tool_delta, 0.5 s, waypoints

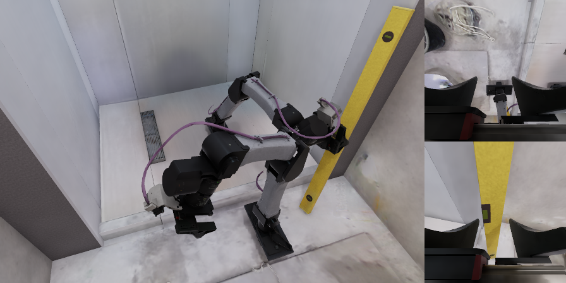R 437 642 659, 91 6 42, 42 -17 -89, 77. L -53 637 337, -43 89 -14, -31 -1 95, 87. Camera 1004, 0 71 70, 100 0 0

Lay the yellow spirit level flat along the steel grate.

R503496521497498504499 L500500500
